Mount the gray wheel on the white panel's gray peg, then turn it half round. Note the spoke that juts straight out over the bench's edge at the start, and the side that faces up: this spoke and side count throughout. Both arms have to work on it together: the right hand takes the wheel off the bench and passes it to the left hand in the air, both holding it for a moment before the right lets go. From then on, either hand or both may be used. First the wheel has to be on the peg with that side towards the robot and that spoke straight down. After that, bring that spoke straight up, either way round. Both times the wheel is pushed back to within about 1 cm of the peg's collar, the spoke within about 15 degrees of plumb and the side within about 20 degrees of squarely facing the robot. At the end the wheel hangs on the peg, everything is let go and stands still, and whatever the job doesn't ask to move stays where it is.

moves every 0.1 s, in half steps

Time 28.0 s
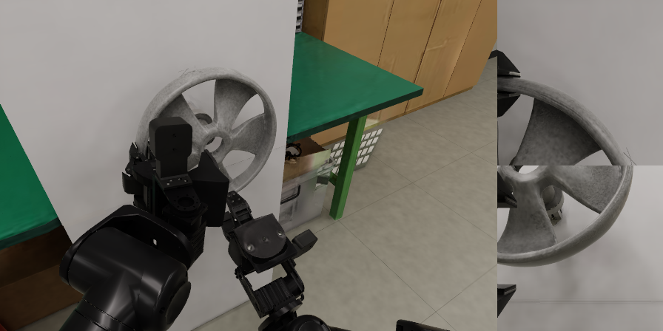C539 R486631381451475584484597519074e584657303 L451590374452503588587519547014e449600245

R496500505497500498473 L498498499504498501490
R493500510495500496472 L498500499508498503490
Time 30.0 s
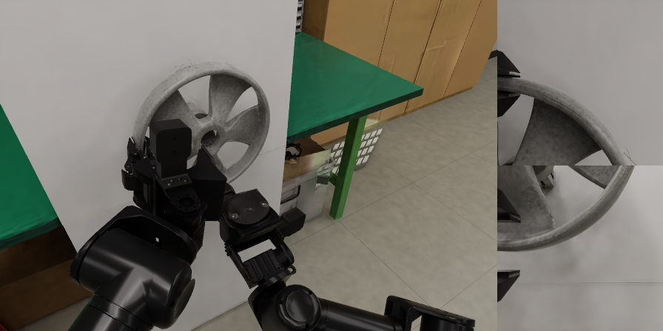C539 R480633392449495586494600502046e579651309 L448589378450496586585517550014e451601247

R490492510 L494502505e500486503
R491496508496500499500 L492502507e500486503
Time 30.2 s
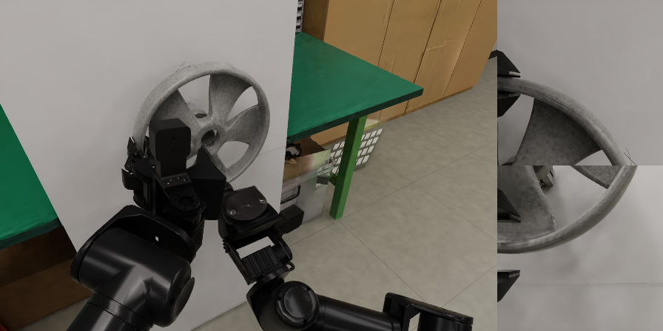C539 R479633393449497586495600500046e578650310 L448589379450496586585516550014e451599248

R492498511494500498500 L491500508
R492494511 L492502507
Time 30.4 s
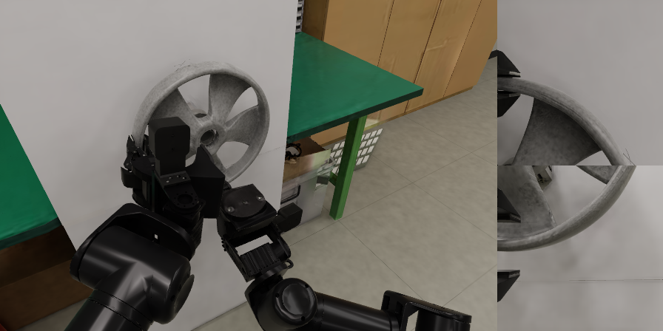C539 R478633394449500586496600498046e577649311 L448589380450496586585517550014e452599248

R492492511 L492502507
R490494513e494488511 L492502507
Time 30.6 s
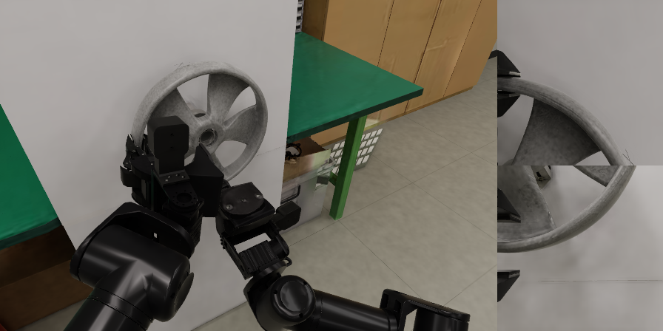C539 R477633395449500586496600497046e576649311 L447589380450496586585517550014e452599249

R492494511e494488511 L494502505
R493494512 L492502507
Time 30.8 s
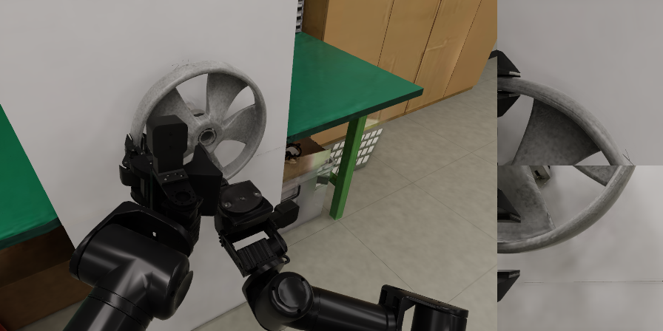C539 R477633396449500586496600498046e575648312 L447589381450496586585517550014e452599249

R493496512 L494502508
R493496510 L494502505
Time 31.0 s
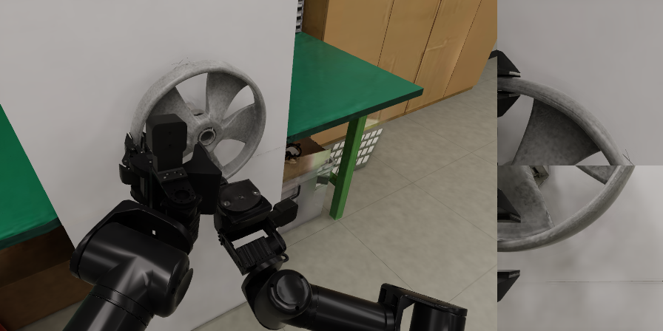C539 R476633397449500586496600498046e575647313 L446589382450496586585517550014e453598249

R490494510 L492502507
R490494513 L494502508
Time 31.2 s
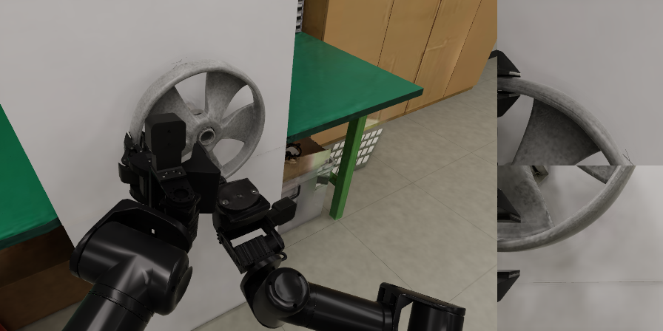C539 R475633398449500586496600498046e574647313 L446589382450496586585517550014e453598250

R492494511 L492502507
R495492506 L494502505
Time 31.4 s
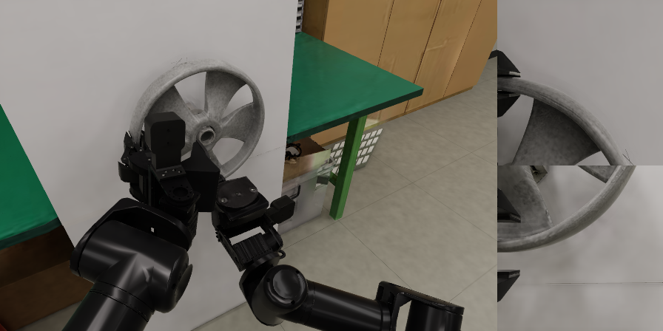C539 R475633399449500586496600498046e573646313 L445589383450496586585517550014e454598250

R497494500 L494502505e503488502
R497494500 L495502506e503486502
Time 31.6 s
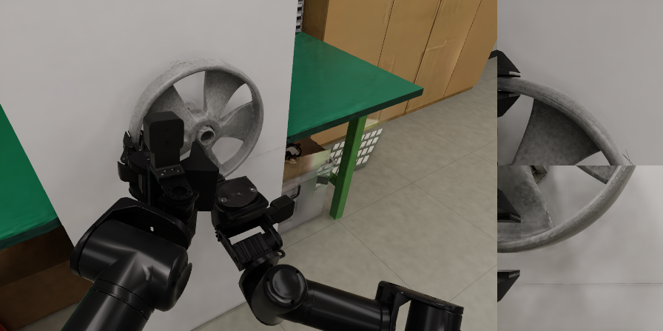C539 R475633399449500586496600498046e573646313 L445589383450496586585516550014e454597250

R497496500 L494500505
R497496500 L495502504
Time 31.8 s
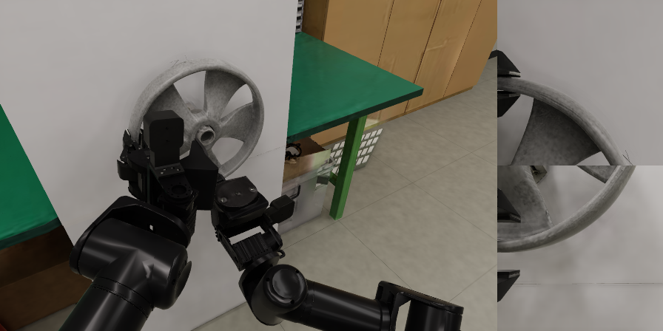C539 R475633399449500586496600498046e573646313 L445589384450496586585517550014e455596251

R498494499 L497502500
R498494499 L497504500
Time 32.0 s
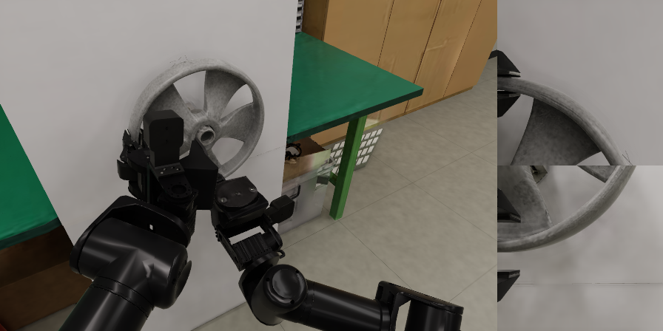C539 R475633399449500586496600498046e573646313 L445589384450496586585517550014e455596251

R498494499 L497504500
R499496502 L497502500
R499496502 L497504500
R500496500 L497504500
R498496499 L497502500
R498496499 L497502500
L497504500
L497504500
L497504500
R499500502500500500460 L497504500
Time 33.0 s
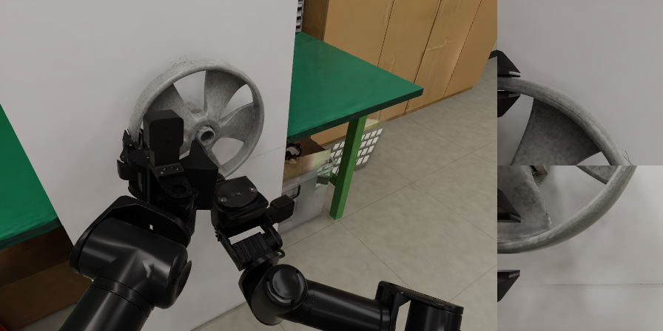C539 R475633399449500586496600498040e573646313 L445589384450495586585517550014e455596251

R498502503498502499460 L497504500
R498502503498502499467
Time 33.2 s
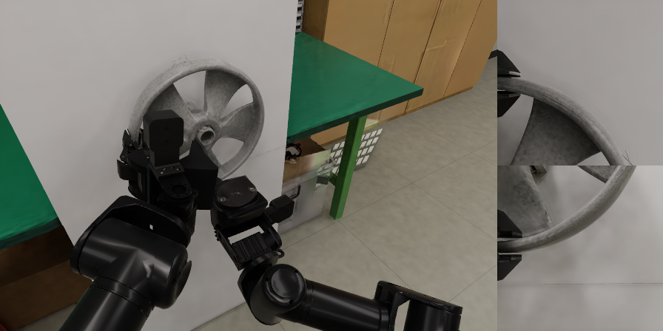C539 R475633399449500586496600498015e572646313 L445589384450495586585517550014e455596251

R499500502500500500486
R500500500500500500486 L497504500
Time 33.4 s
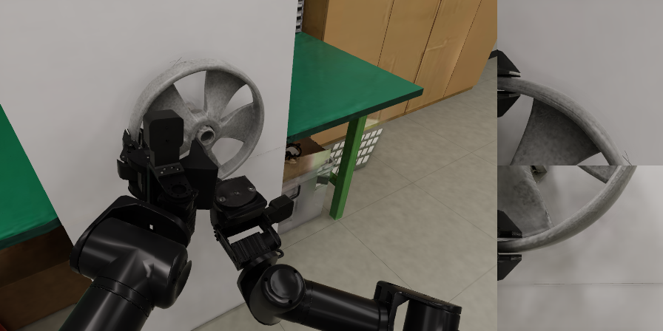C539 R474633399449500586496600497015e572646313 L445589384450495586585517550014e455596251

R500500500500500500486 L497504500
L498504499
L498504499
L497504500
L497504500
L498504499498500499536
L498504499498500499536
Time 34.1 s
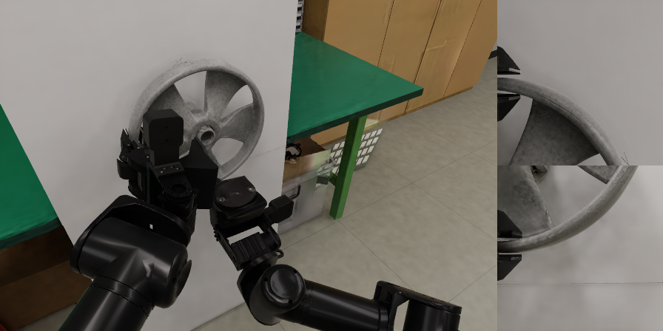C539 R474633399449500586496600497015e572646313 L445588384450495586585516550030e455596251

L503506490498500499529
L507510480497500500510
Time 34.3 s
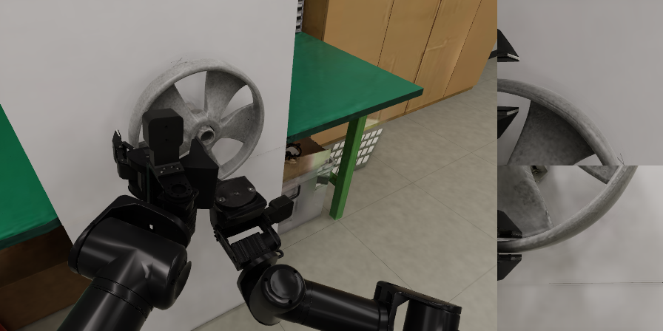C539 R474633399449500586496600497015e572646313 L445588383450495586585516550048e454596250

R510498507503500492490 L517512468
R519498511506500485490 L525516456
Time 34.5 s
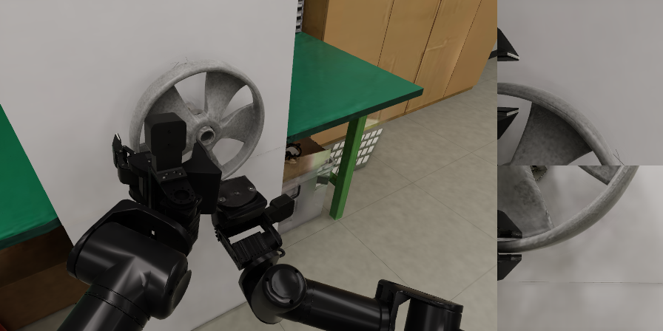C539 R475633400449501586498600498015e573646314 L446588380449495586585516551049e452596248

R531492518512500474490 L527518450498504499500
R536490522514500468490 L523520445498508496500
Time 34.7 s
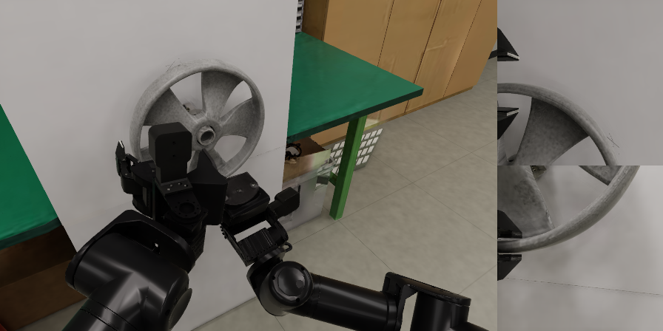C539 R479633402449503586511599502015e578644317 L450588374451495587586515549049e447597244

R539486524518500466490 L512524444496512495500
R541484525518500466490 L506524445498514496500
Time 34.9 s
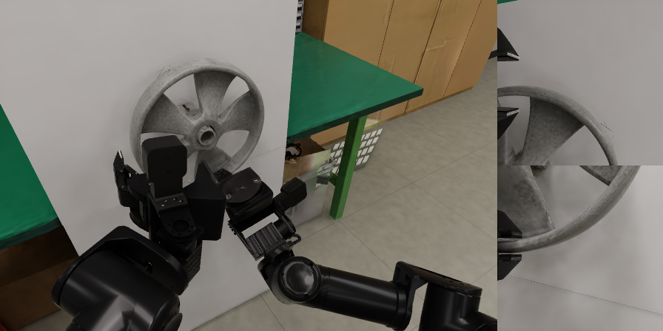C539 R483632404450505586523597508015e583641320 L450589368455496589588514546049e442599238

R539480524516500465490 L495526449498516496500
R539478524516502465490 L493526452498518493500
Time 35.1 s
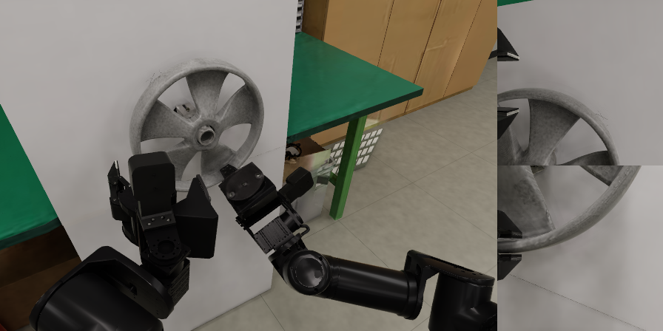C539 R487630406450506587536592514015e587637323 L450591363460496592591512540049e438600232

R538474523518502466490 L485524456498518493500
R538472523518502466490 L486524462498518493500
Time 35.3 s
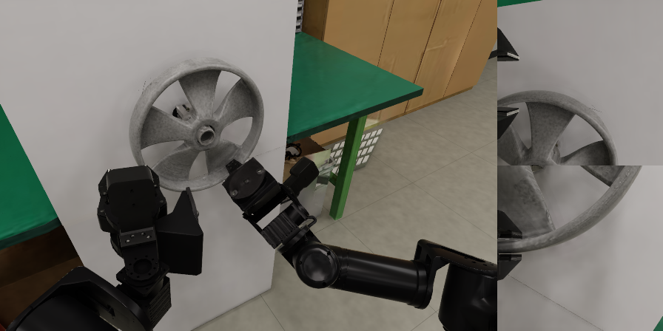C539 R490628408452507587547586519015e591634325 L448592359467497594594510533049e434601226

R536468522519502467490 L483526465498514493500
R533464522519500467490 L485524466498514493500
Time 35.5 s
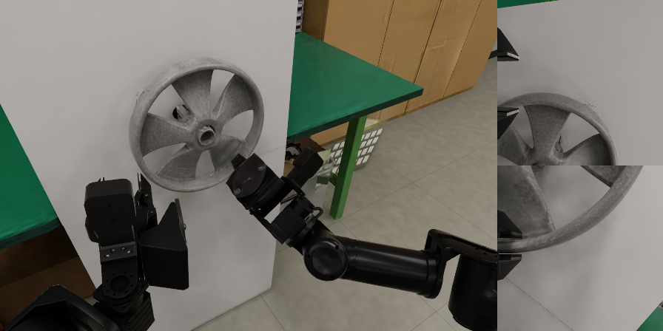C539 R494626410453507588558578525015e595630327 L447593355472498596596508528049e432602221

R532462521519500467490 L487524470496514495500
R532458521520502470490 L486522472496512495500
